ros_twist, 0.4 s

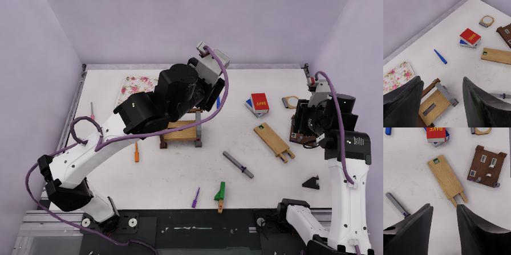R 245 -318 292, 80 1 -60, 1 -100 0, 30. L 274 -28 427, 78 -57 -25, -62 -77 -18, 52. Camera -189 24 952, 53 -1 -85, 0 -100 0

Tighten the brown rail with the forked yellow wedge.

right_twist: {linear: {x: 0.000, y: 0.000, z: 0.000}, angular: {x: 0.00, y: 0.00, z: 0.00}}
right_gripper: {position: 0.030}
left_twist: {linear: {x: 0.124, y: 0.036, z: -0.067}, angular: {x: 0.03, y: 0.33, z: 0.31}}
left_gripper: {position: 0.052}
